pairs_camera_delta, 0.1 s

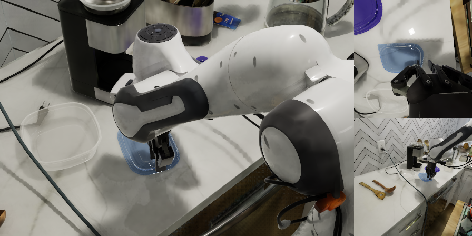R -40 88 1312, 0 69 72, 35 68 -65, 34. Camera 1053, 0 -68 -73

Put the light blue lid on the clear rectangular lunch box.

position x=+0 y=+3 z=+5 rotation rx=+0.0 ry=+0.2 rz=+0.1 grip=-1
